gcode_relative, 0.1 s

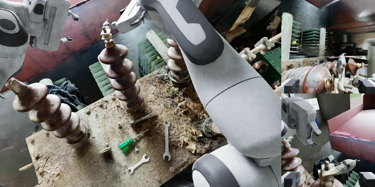R 689 -32 557, 21 84 -50, 91 -35 -21, 77. L 695 152 525, 36 -67 -65, 31 -57 76, 78. Camera 211 -71 953, 41 -2 -91, -10 -100 -2

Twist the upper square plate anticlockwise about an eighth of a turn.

T1 G91 G1 X0.0 Y0.0 Z0.0 A0.0 B0.0 C0.0 S77.5
T2 G91 G1 X0.0 Y0.0 Z0.0 A0.0 B0.0 C0.0 S78.0
